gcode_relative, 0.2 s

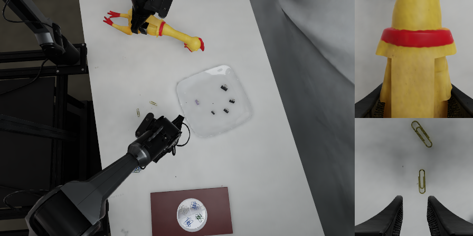R 305 -93 48, 2 0 -100, 70 72 1, 25. L 313 311 119, 0 -1 -100, -51 -86 1, 54. Camera 319 -160 757, 4 19 -98, 98 -21 0

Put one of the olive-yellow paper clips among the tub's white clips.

T1 G91 G1 X0.1 Y0.7 Z-2.5 A0.2 B0.2 C0.5 S24.9
T2 G91 G1 X0.6 Y-0.7 Z0.1 A0.0 B0.0 C0.0 S50.4
